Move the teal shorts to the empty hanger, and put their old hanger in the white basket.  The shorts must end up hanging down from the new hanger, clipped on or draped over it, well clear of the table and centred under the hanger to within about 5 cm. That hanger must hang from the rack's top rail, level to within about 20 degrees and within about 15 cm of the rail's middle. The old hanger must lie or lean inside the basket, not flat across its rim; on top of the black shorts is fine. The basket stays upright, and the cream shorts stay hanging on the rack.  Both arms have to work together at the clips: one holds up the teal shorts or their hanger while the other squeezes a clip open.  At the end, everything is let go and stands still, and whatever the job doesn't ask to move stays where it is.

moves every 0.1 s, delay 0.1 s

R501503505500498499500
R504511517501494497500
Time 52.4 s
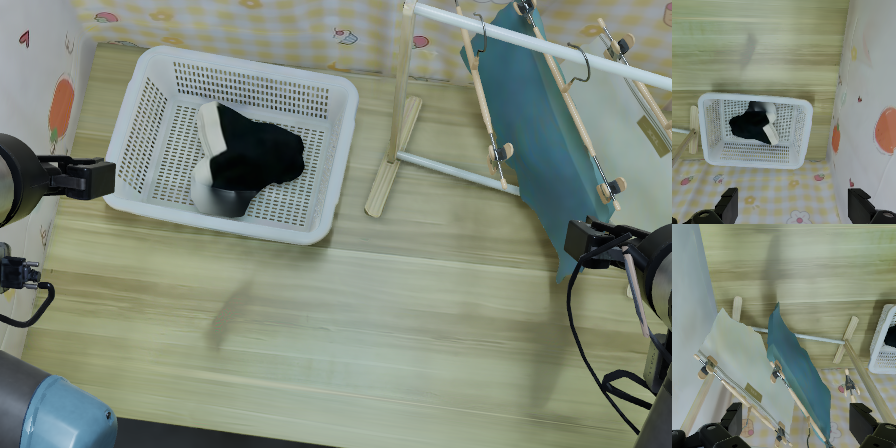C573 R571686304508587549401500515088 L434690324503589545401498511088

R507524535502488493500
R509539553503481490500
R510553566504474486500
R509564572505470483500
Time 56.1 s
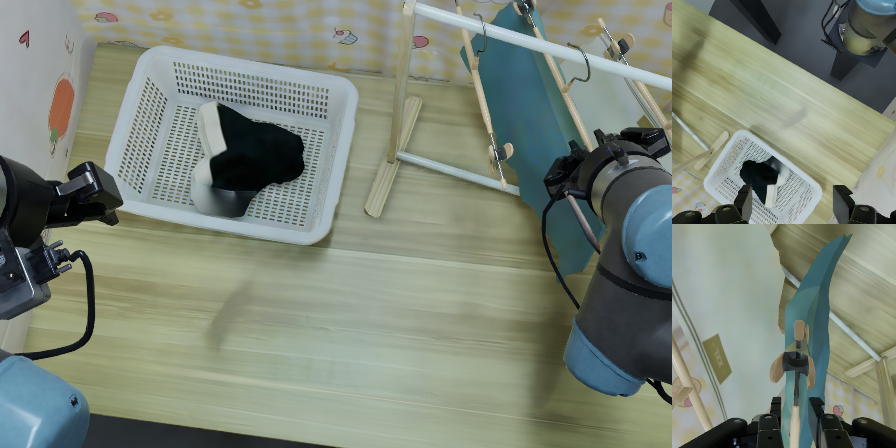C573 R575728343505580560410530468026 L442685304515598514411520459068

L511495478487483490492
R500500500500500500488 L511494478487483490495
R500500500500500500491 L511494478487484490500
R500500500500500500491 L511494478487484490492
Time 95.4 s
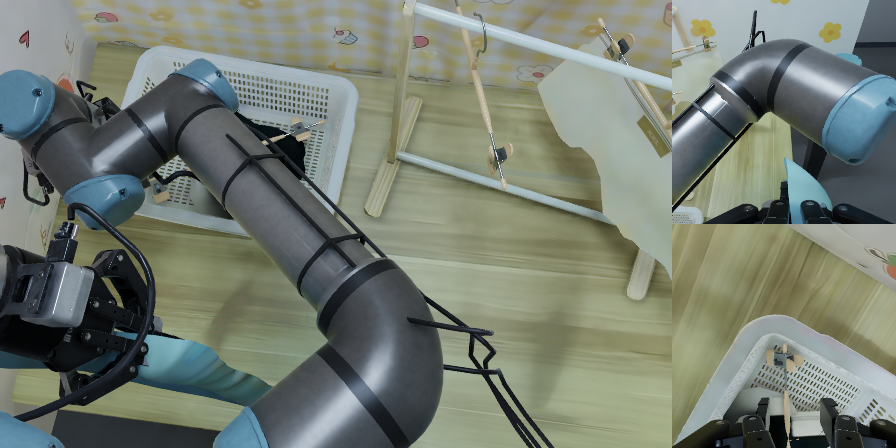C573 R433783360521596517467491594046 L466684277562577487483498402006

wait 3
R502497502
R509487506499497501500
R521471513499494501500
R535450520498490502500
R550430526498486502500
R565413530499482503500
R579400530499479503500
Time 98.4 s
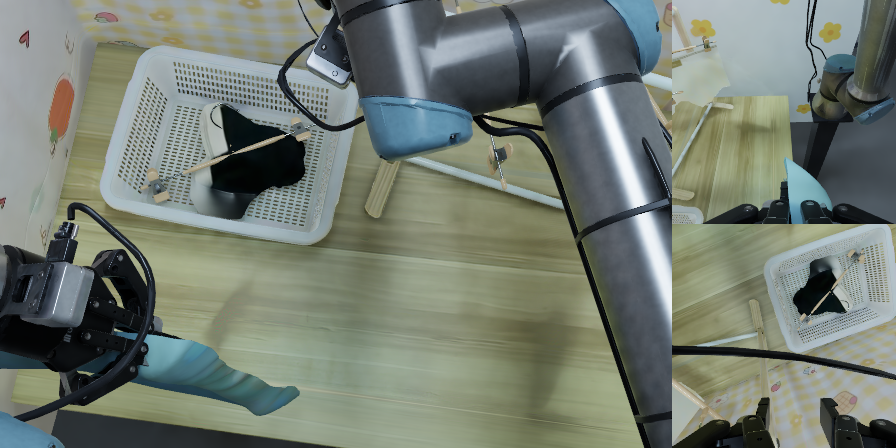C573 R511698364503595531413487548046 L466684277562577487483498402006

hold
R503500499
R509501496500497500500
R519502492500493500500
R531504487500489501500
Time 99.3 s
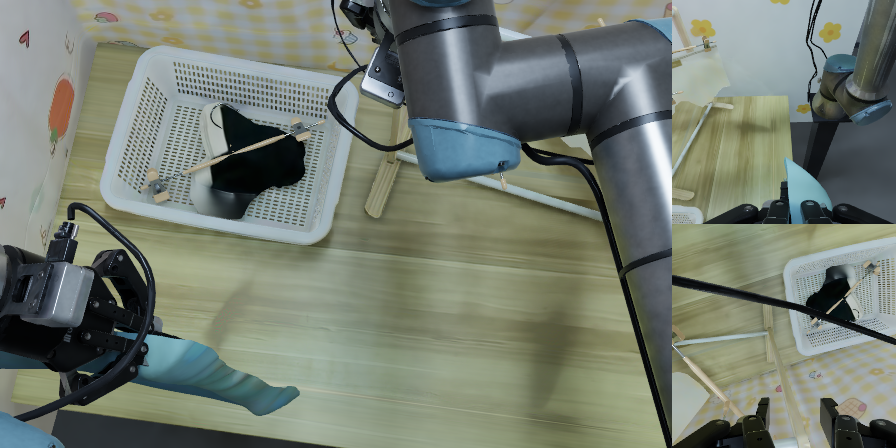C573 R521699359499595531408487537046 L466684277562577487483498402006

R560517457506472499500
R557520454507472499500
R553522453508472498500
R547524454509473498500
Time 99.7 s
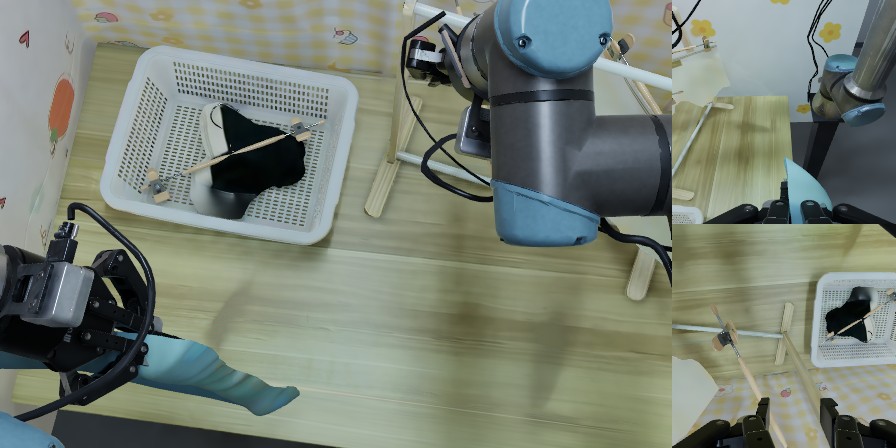C573 R535703349492594534402486515046 L466684277562577487483498402006

R540524456509475497500
R532523461509478497500
R525520468508482497500
R517515476506487498500
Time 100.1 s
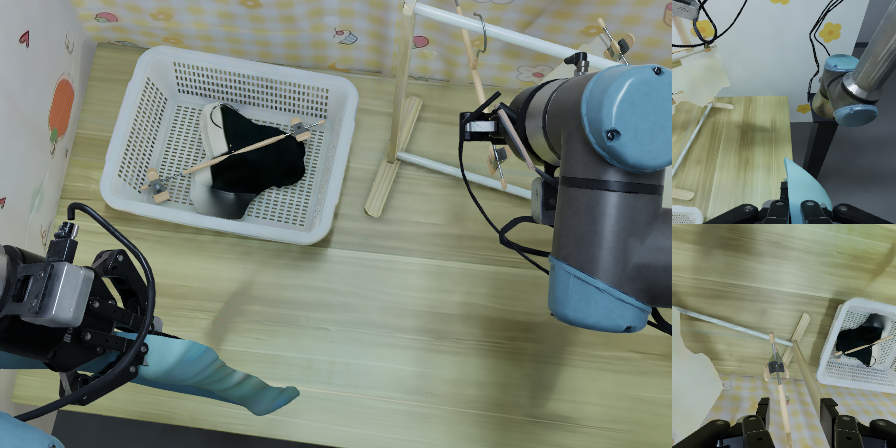C573 R545708338486591538401488493046 L466684277562577487483498402006

R511510485504491498500
R506506491502495499500
R503504496
R501502498
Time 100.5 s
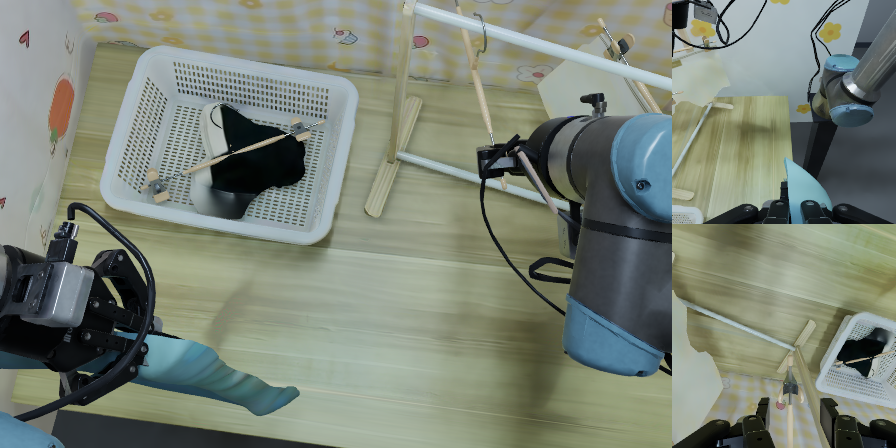C573 R549711333484590540402490483046 L466684277562577487483498402006

hold
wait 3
R499506503
R498511506
R497516508
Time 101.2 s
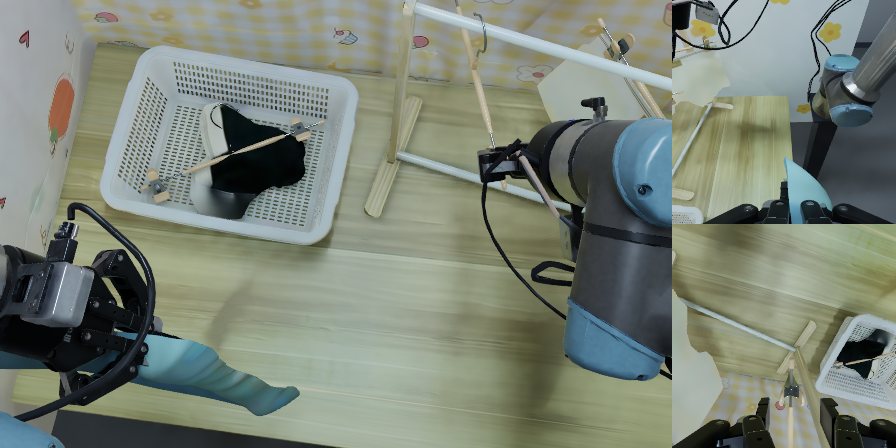C573 R549712333484590540402490483046 L466684277562577487483498402006

R497520509
R496522510499500501500
R496523510
R496523510
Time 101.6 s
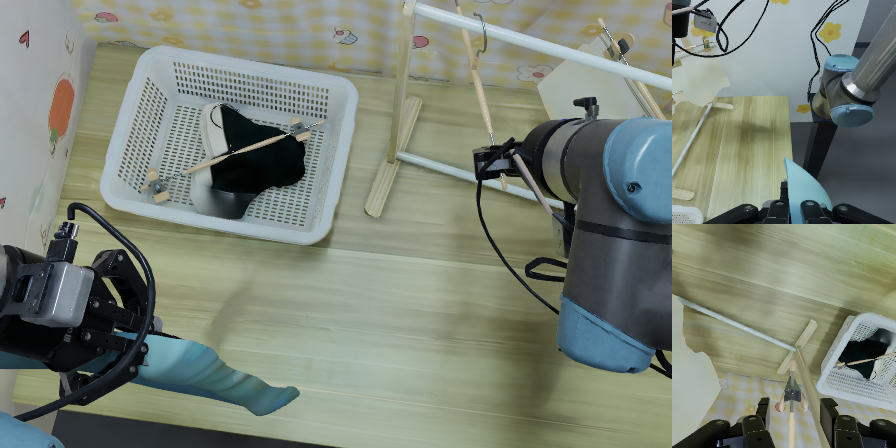C573 R548716335484590540402490483046 L466684277562577487483498402006

R496522509
R497517507
R498511504
R499507502500499501460
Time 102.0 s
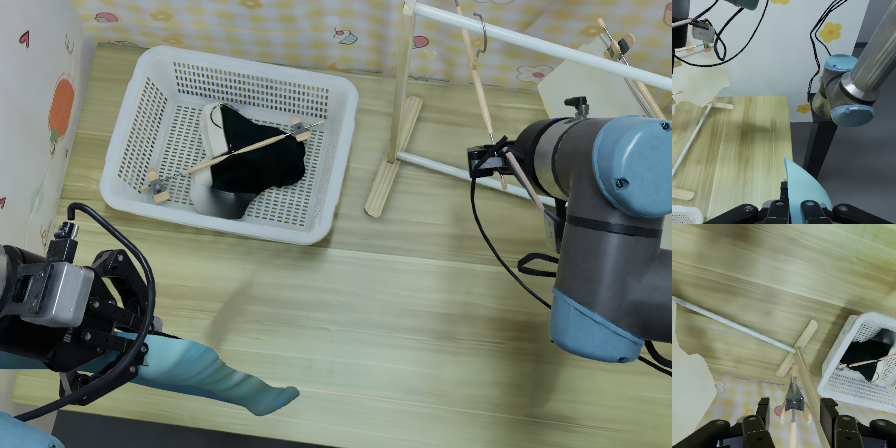C573 R548721337483590540402489483046 L466684277562577487483498402006

R499504501500499501460
R499502501500500501460
hold
R500501500500500500469
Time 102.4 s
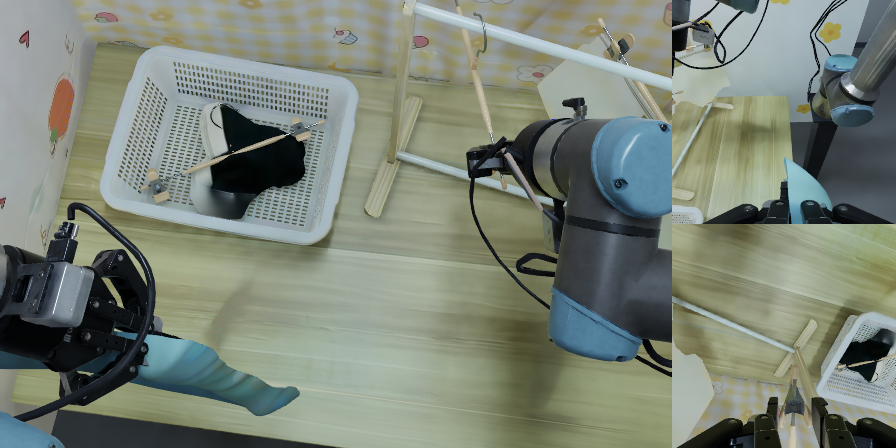C573 R547722338482590540402489482024 L466684277562577487483498402006

R500501500500500500484
R501495497500500500486
R502490494500500500486
R502485490500500500486
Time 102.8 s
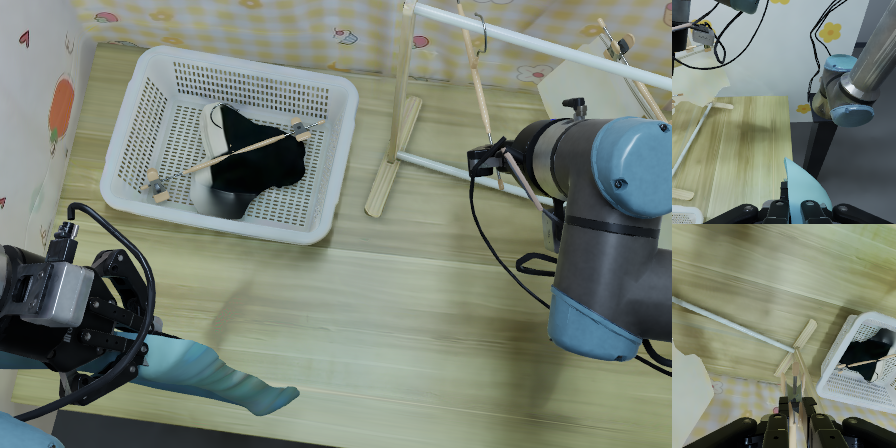C573 R547722338482590540402488482014 L466684277562577487483498402006

R502483490
R503481489
R503480488
R503478487
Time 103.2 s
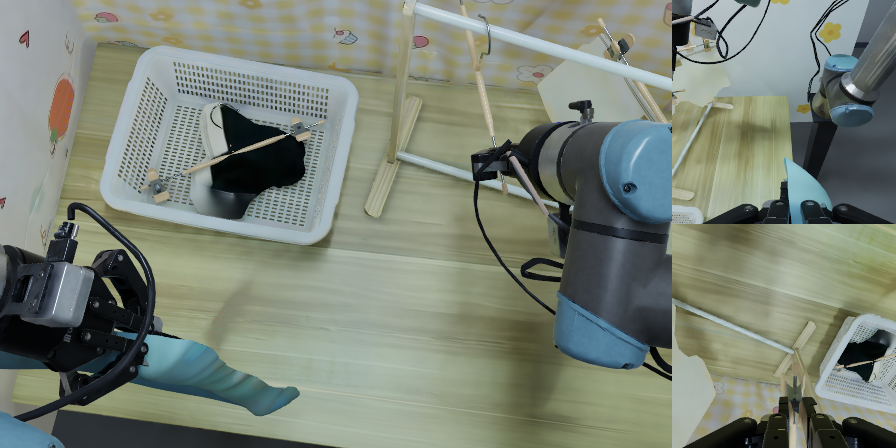C573 R548719335482590540402488482014 L466684277562577487483498402006

R503480488
R502484491
R501489494
R501493497
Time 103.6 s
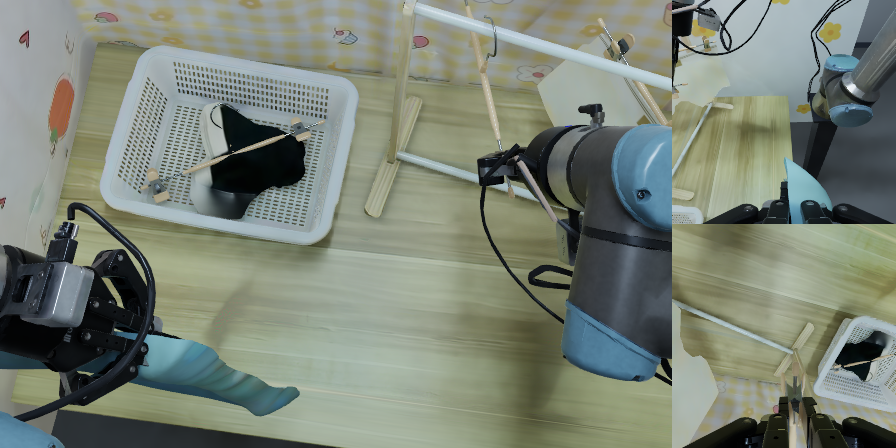C573 R548715333482590540402488482014 L466684277562577487483498402006

R500495499
R500497499
R500497500
hold
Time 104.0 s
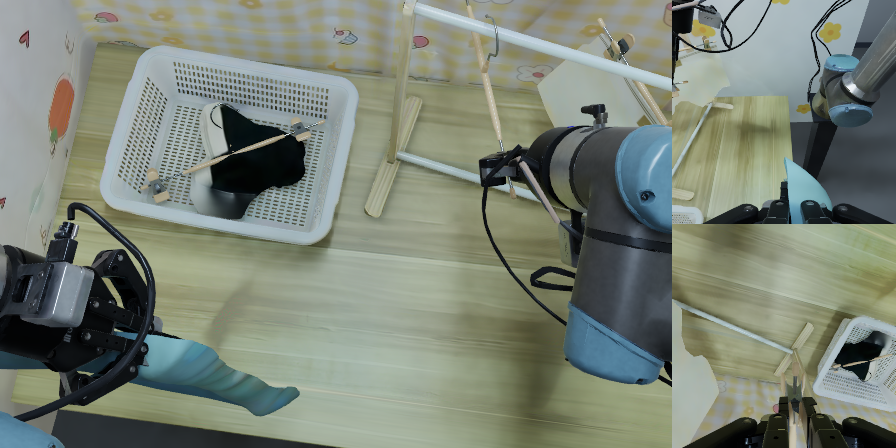C573 R549713332482590540402488482014 L466684277562577487483498402006

hold
hold
hold
hold
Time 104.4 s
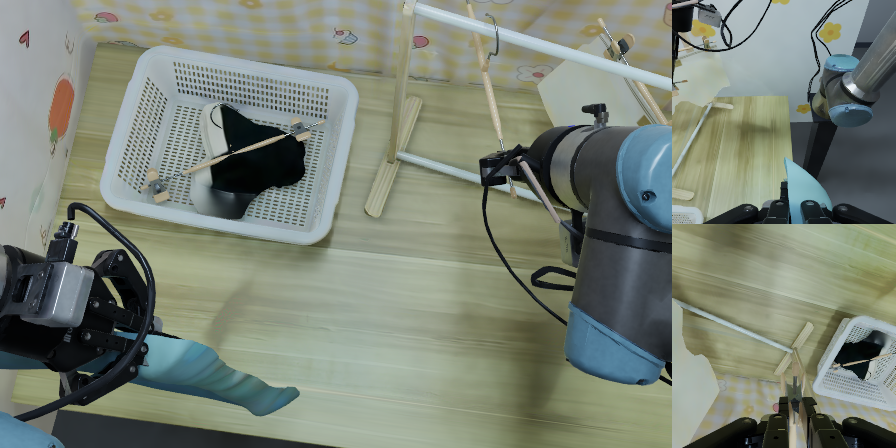C573 R549713332482590540402489482014 L466684277562577487483498402006

hold
R498501498499501500490
R493499493497504502490
R485495485494509505490
R477491475491514508490
R469487466488520511490
R464484456485525512490
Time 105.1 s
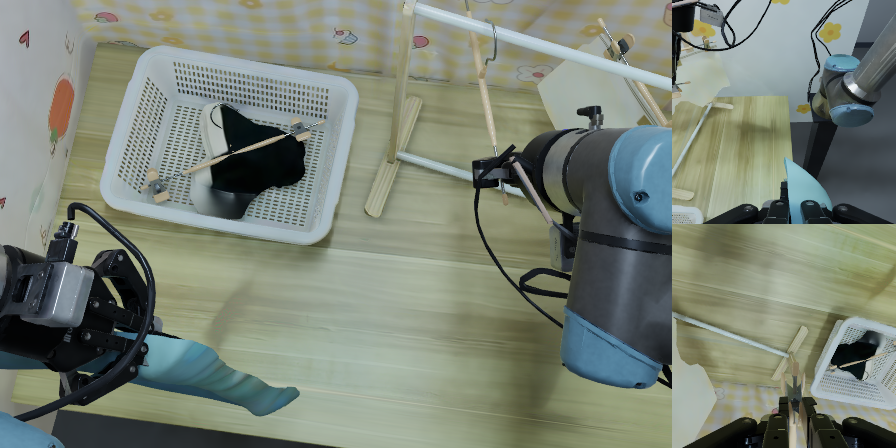C573 R546712329482591537402485489014 L466684277562577487483498402006

R460482449483528513490
R459481443481531513490
R460480440481531512490
R464481440481530511490
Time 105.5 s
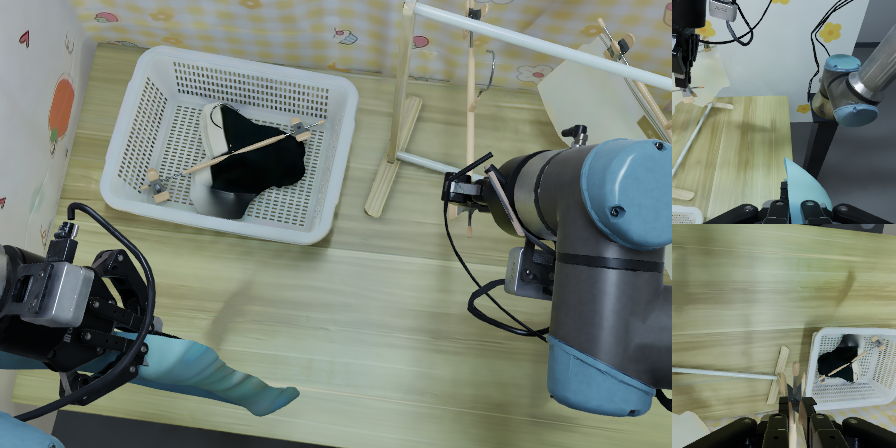C573 R536708318479593530404474513014 L466684277562577487483498402006

R469483444483528509490
R475485451485524507490
R481489463489518504490
R488492475492512503490
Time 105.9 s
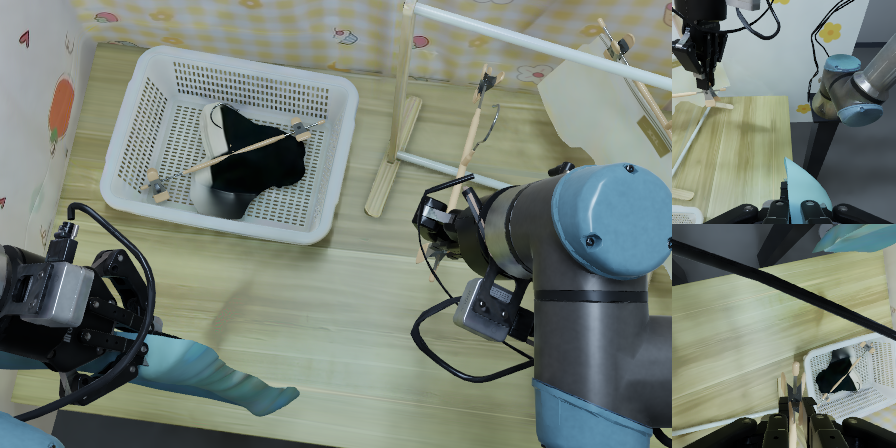C573 R528704305477595521413470539014 L466684277562577487483498402006

R493496485496507501490
R496498492498503501490
R498499496
R499499498
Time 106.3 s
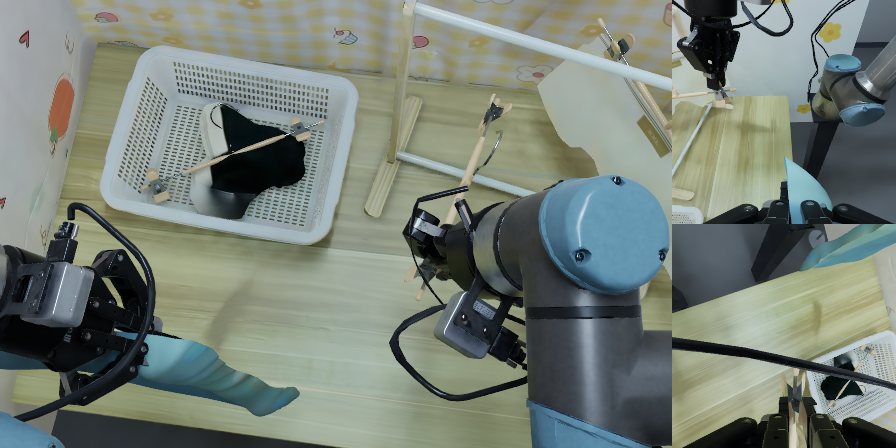C573 R526703301477596518416471547014 L466684277562577487483498402006

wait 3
R498499499499501501490
R493497497497505503490
R485493493495509507490
R475489489491515511490
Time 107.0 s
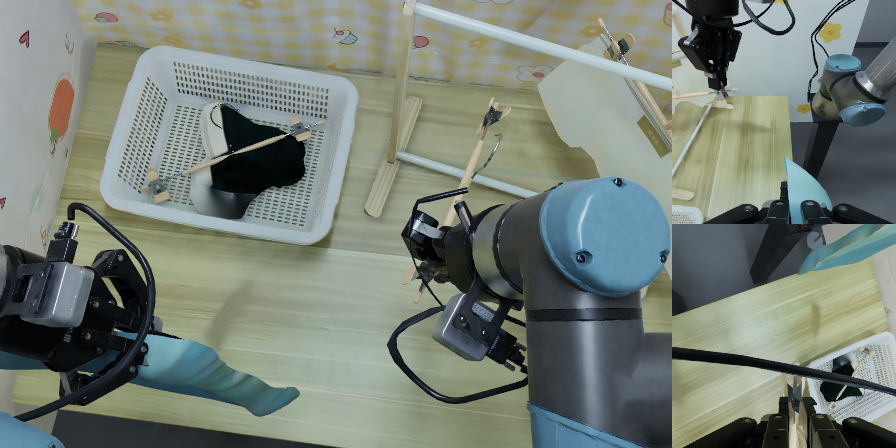C573 R525702300476595518418470548014 L466684277562577487483498402006

R464483483487521516490
R456478478482526519490
R449472474478530522490
R445467470474533524490
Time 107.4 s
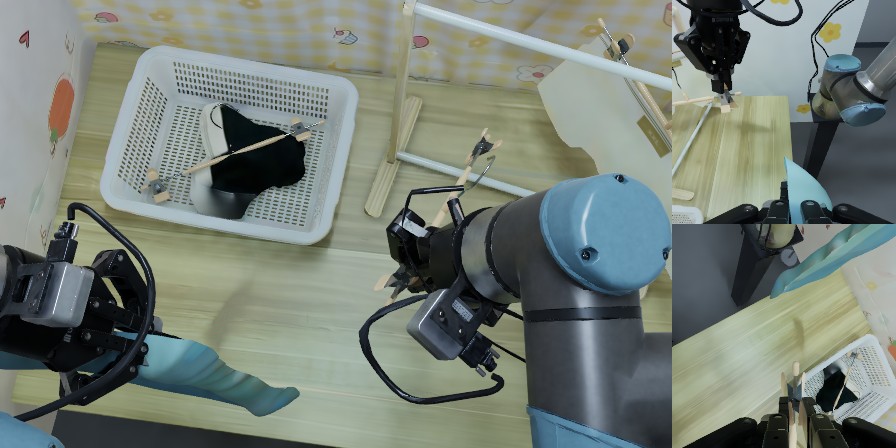C573 R518698296467594513430466563014 L466684277562577487483498402006

R443462468471535524490
R443458466468535524490
R445456466466535522490
R448456467466533520490
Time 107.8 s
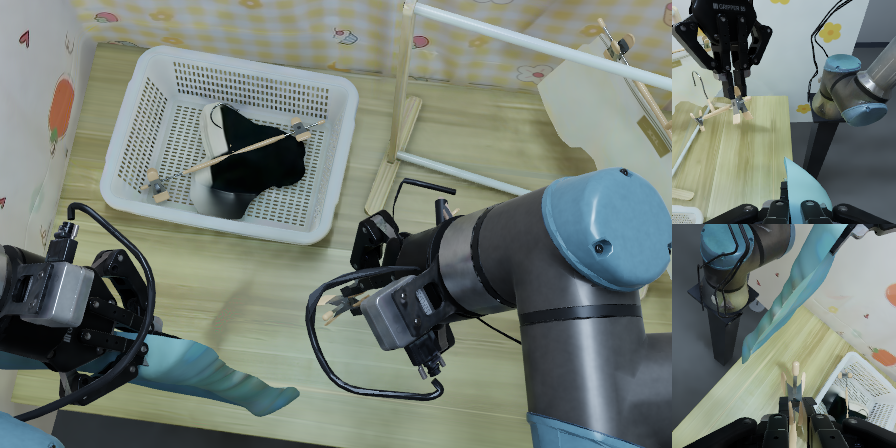C573 R504690289451587504458472586014 L466684277562577487483498402006

R453457469467530518490
R460461473469525515490
R468467478474520512490
R477475484480515509490
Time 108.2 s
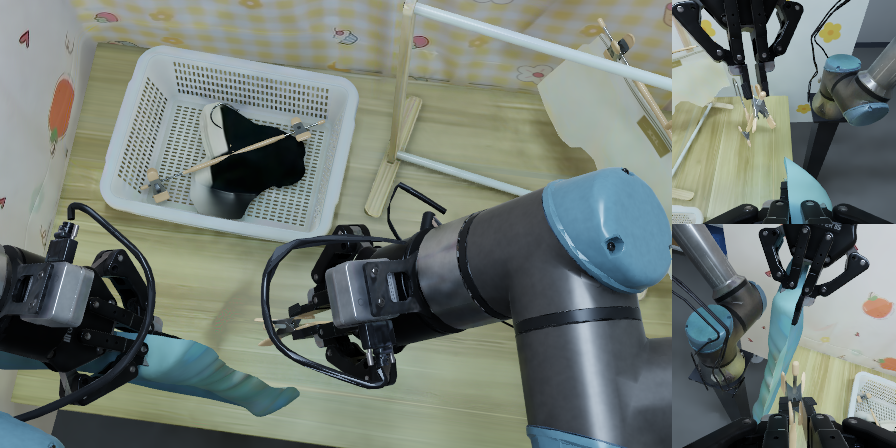C573 R492679281438578496485493599014 L466684277562577487483498402006

R485484490487510506490
R491491494492506503490
R496496497496503502490
R498498499
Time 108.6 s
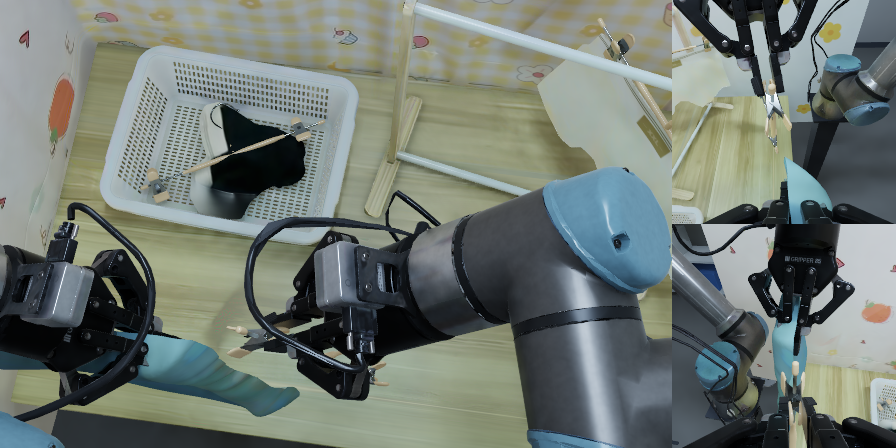C573 R488674278432573493495505600014 L466684277562577487483498402006

hold
hold
hold
hold
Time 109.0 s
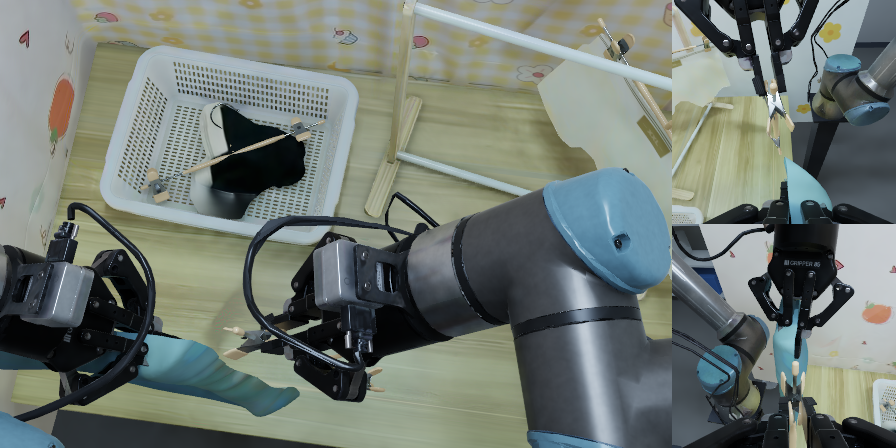C573 R488674278432573492496506600014 L466684277562577487483498402006

hold
R492504501
R477511500
R469514499
R472513499
R480510499
R488506499
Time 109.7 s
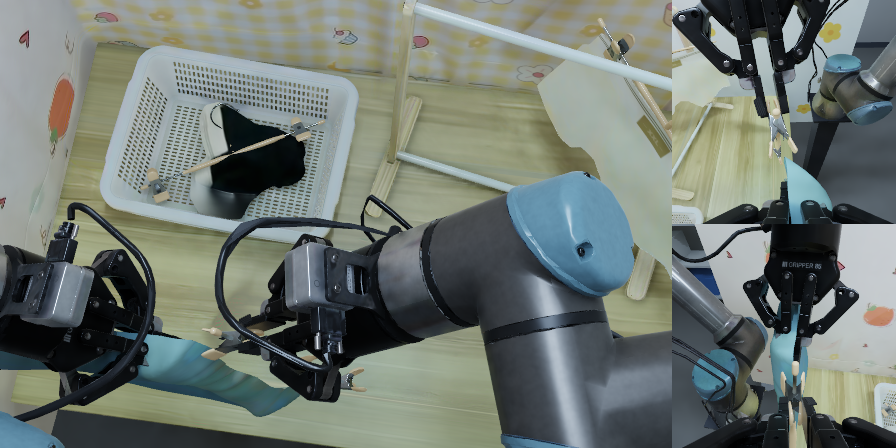C573 R482676278432573493496506600014 L466684277562577487483498402006

R494504500
R497502500
R499502500
hold
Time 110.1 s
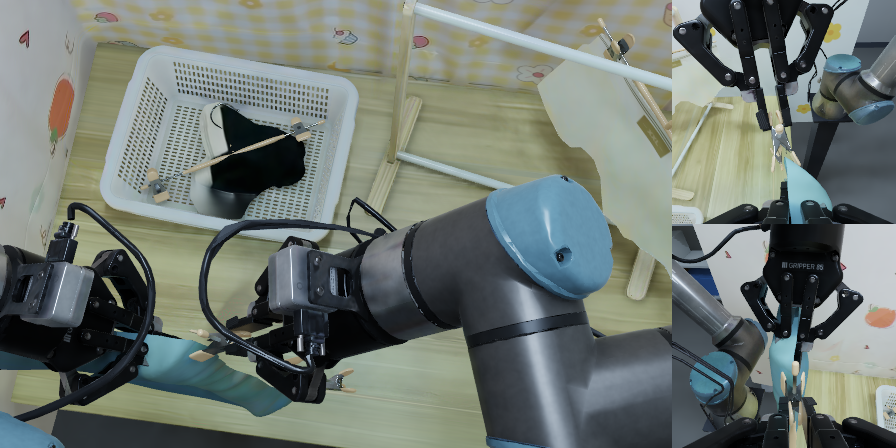C573 R480677278432573493496506600014 L466684277562577487483498402006

hold
hold
hold
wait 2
R500499500500500500538
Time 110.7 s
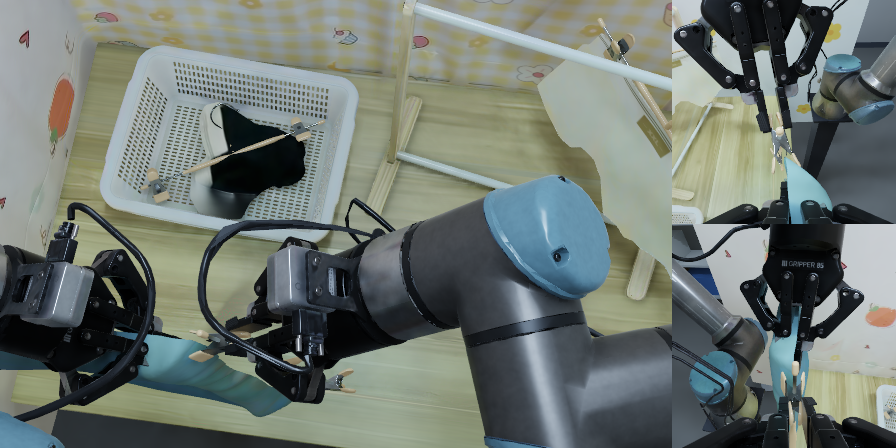C573 R480678278432573492496506600014 L466684277562577487483498402006

R500499500500500500538
R500499500500500500538
R500499500500500500538
R500499500500500500527
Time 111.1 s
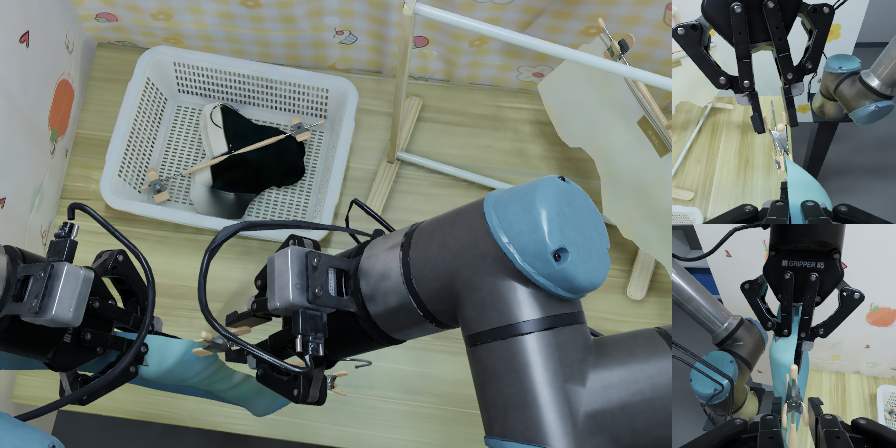C573 R480678278432573492496506600032 L466684277562577487483498402006

R500500500500500500512
R504496501
R508492501
R512488502
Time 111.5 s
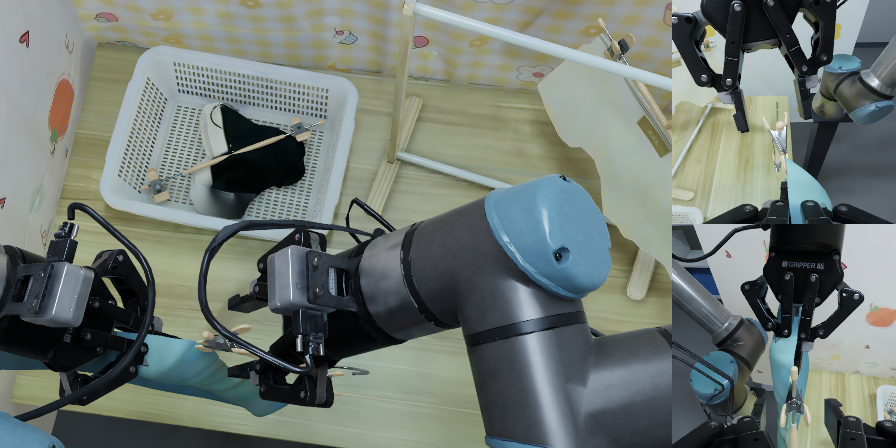C573 R480677278432573492496506600052 L466684277562577487483498402006

R514484502
R516482501
R512486501
R509490500
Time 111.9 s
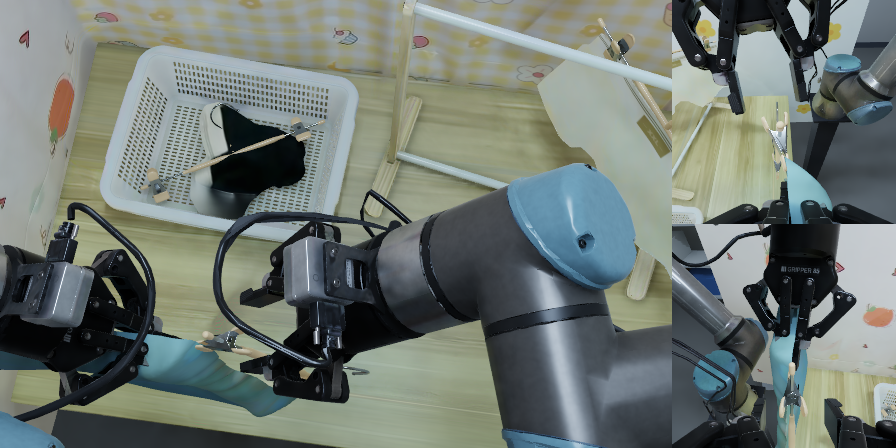C573 R483674279432573492496507600052 L466684277562577487483498402006

R505494500
R502497500
R501498500
hold
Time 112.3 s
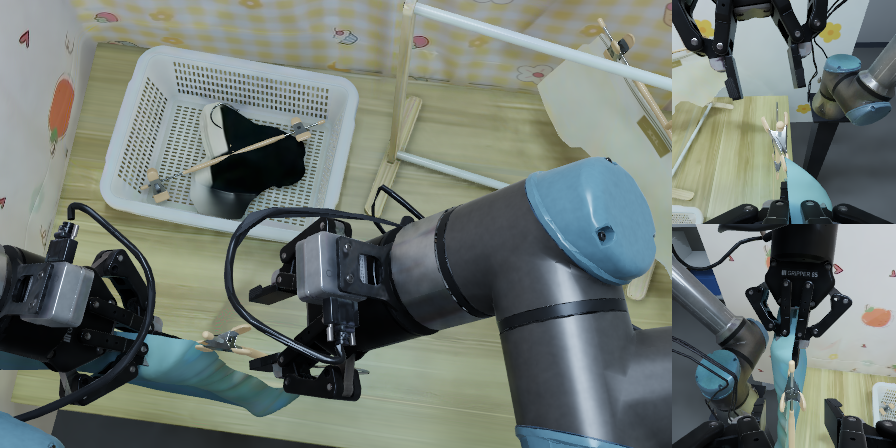C573 R485672279432573492496507600052 L466684277562577487483498402006

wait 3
R511508501501501498500
R537529502502505494500
R569556501503510489500
R595581497503514485500
R581571496502512487500
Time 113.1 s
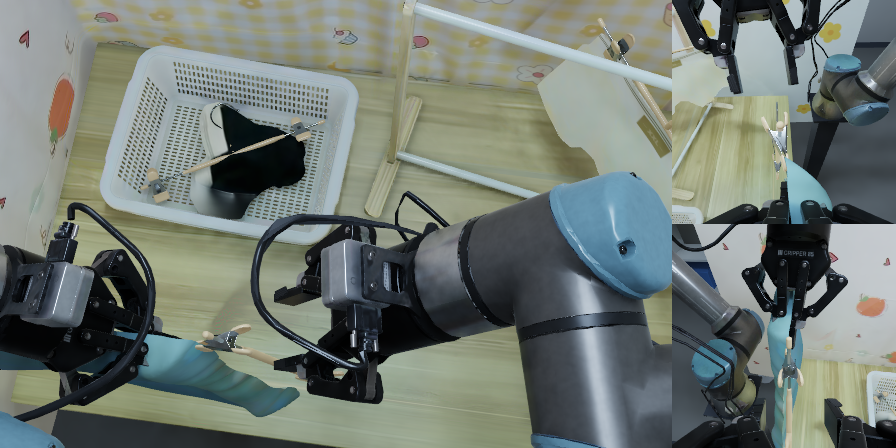C573 R493678279435576496500505600052 L466684277562577487483498402006

R581575490501512486500
R564563488500509489500
R546547490500507492500
R529531493499504495500
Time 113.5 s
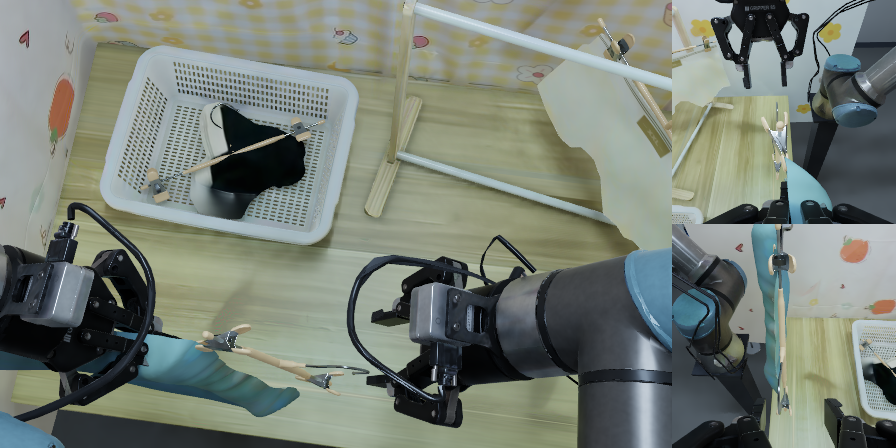C573 R512695277443582503510503599052 L466684277562577487483498402006

R516518496499502497500
R508509498
R504505499
R502503499
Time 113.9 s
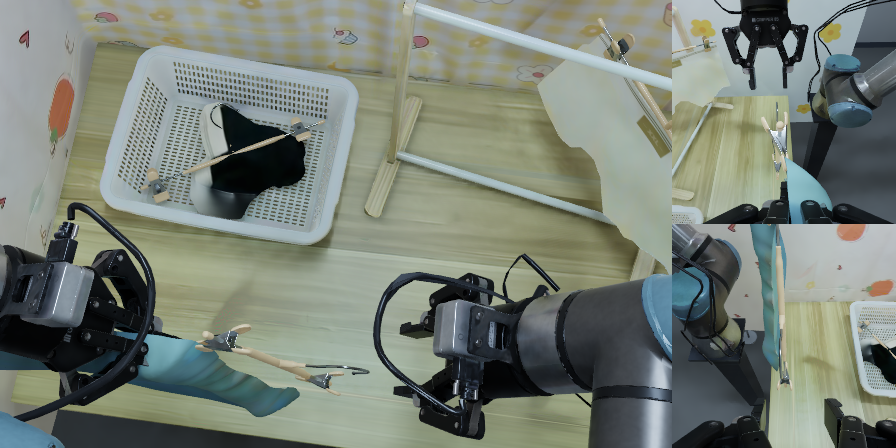C573 R517700276446584504513503599052 L466684277562577487483498402006

R501502499
hold
hold
hold
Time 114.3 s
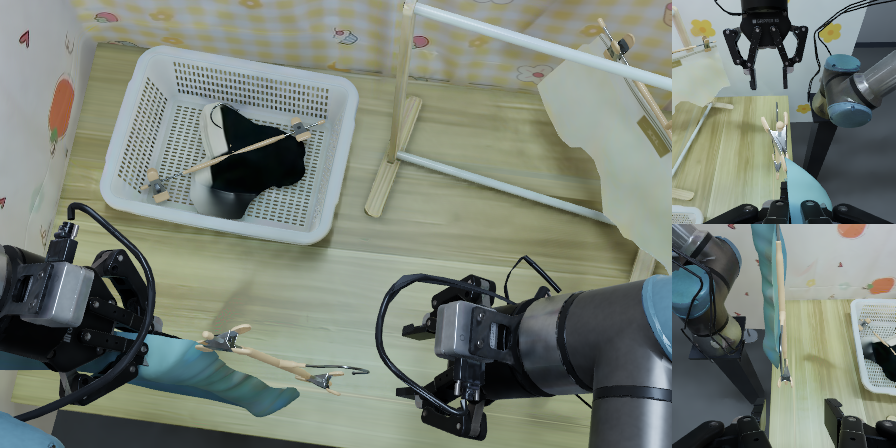C573 R518701276447584504513503599052 L466684277562577487483498402006

hold
R497506501501500502500
R490523502502500505500
R481546502503500510500
R473568500504501515500
R468582496505501518500
R468584492505501519500
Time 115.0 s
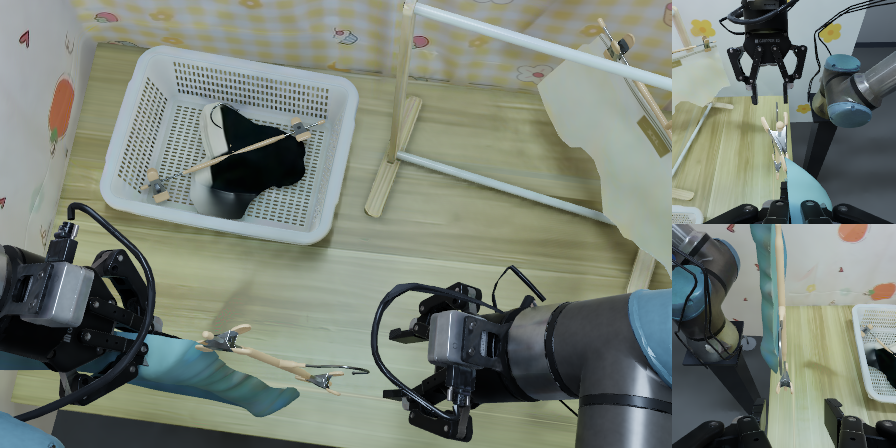C573 R514710276441580506513502599052 L466684277562577487483498402006

R473570491505501516500
R481549493504501511500
R488529495502500507500
R494515498501500504500
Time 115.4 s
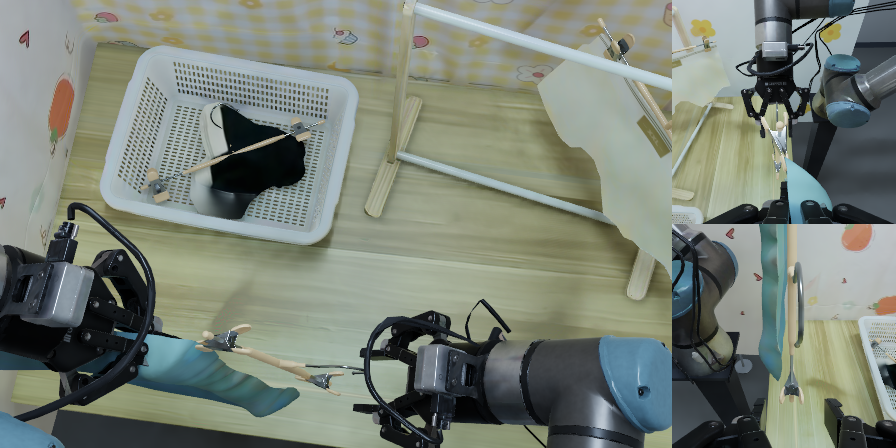C573 R507728274431572509513500599052 L466684277562577487483498402006

R497507499
R499503500
hold
hold
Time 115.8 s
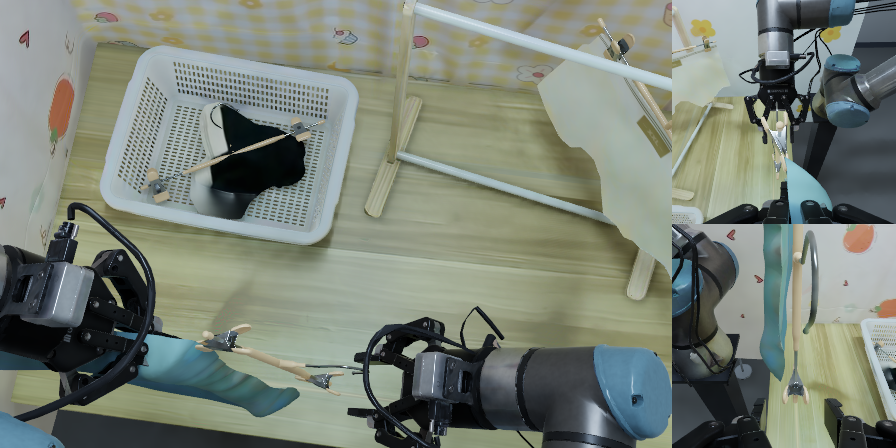C573 R506730274429570509513500599052 L466684277562577487483498402006

hold
hold
hold
R496503501501501500490
R491507502501501500490
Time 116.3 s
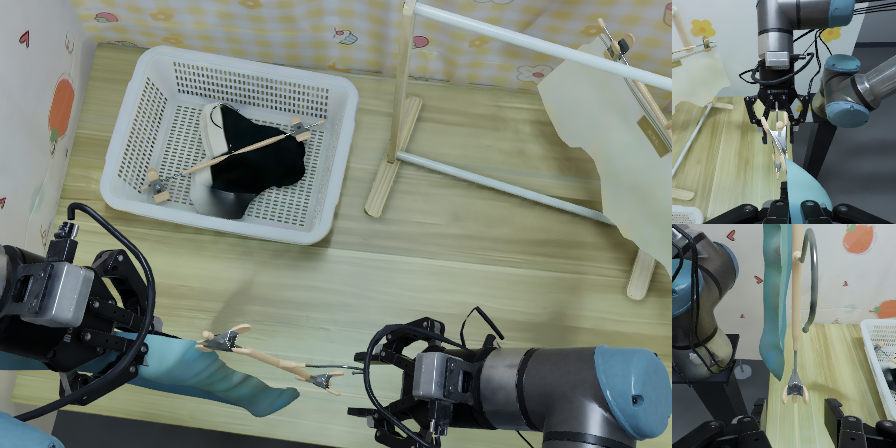C573 R506730274429569510513500599052 L466684277562577487483498402006

R487511502502502500490
R484514503
R484515503501502500500
R484515503501502500500
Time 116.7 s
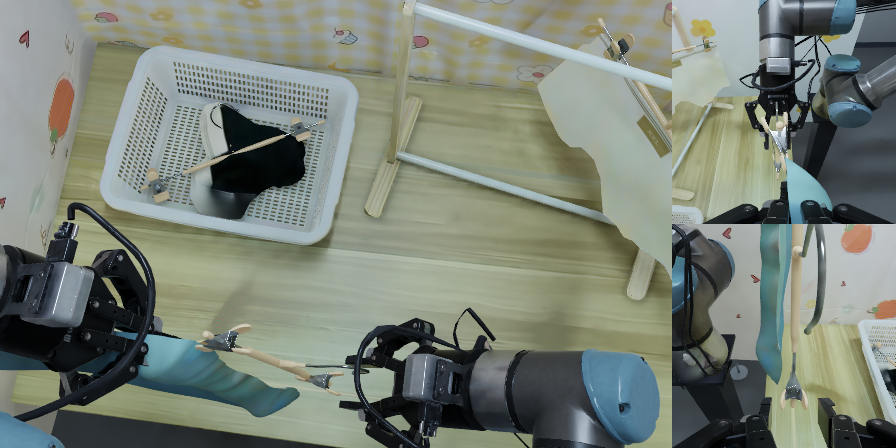C573 R504733275429569512515498599042 L466684277562577487483498402006

R486514502
R487513502501502501500
R488511501
R490509501
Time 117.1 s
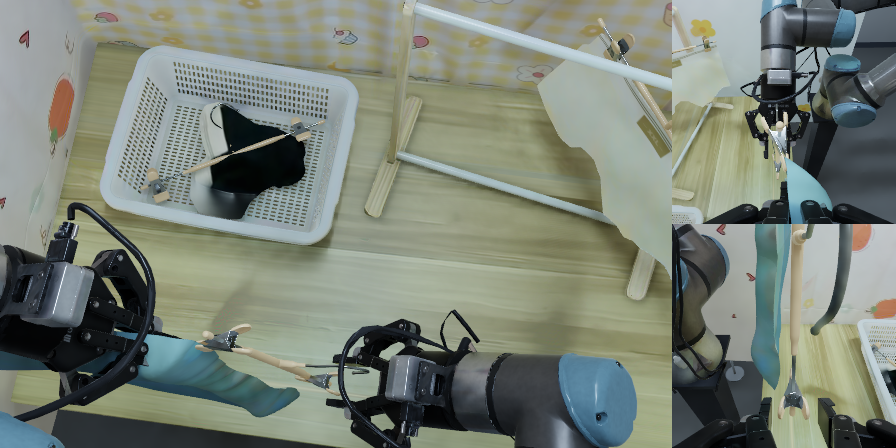C573 R501736276429569513516497599042 L466684277562577487483498402006

R493506501
R495504500
R497503500500501500460
R498502500500501500460
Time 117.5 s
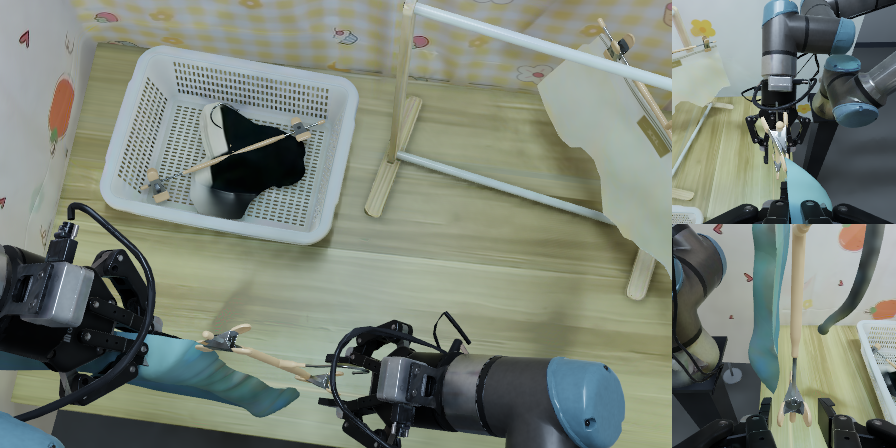C573 R499737276429569514517497599042 L466684277562577487483498402006

R499501499500501500460
hold
R500501499500500500472
R500500500500500500484
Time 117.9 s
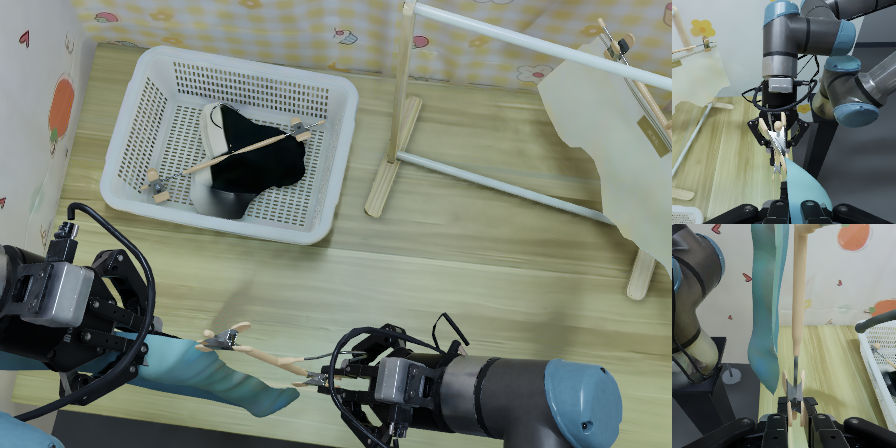C573 R498738276429569515518497598016 L466684277562577487483498402006

R502499500500500498484
R505498500500500497484
R506497500500500496490
R507495500500500496490
